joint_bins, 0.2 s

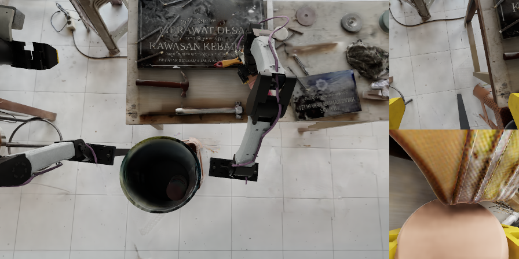R joints 2 135 107 -70 22 -27, 419 -357 30, -12 -37 -92, 53 -81 26, 59. L joints 12 78 98 -84 6 11, 276 349 317, 45 -2 -89, -1 -100 2, 94. Camera 59 -98 817, 12 -3 -99, 11 -99 4

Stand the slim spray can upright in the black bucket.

128 125 139 113 128 128 51 128 128 128 128 128 128 255
